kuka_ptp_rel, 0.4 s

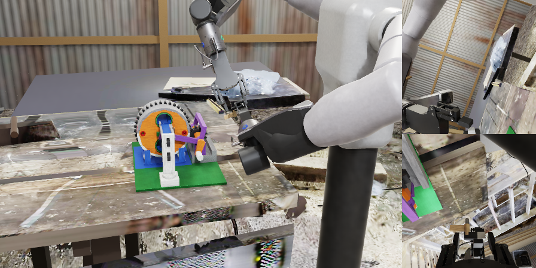R joints 120 28 -126 -96 -95 -39 -54, 327 6 181, -31 45 -84, -94 1 35, 45. L joints -74 60 115 -101 26 -45 35, 314 21 171, 2 -100 6, -35 -7 -93, 10. Camera 489 1137 531, -6 -93 -36, -100 6 0

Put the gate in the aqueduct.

R: PTP_REL {A1 -0.52, A2 -0.22, A3 0.10, A4 -0.51, A5 0.53, A6 -0.05, A7 1.46}
R: GRIP(0.7)
L: GRIP(0.0)
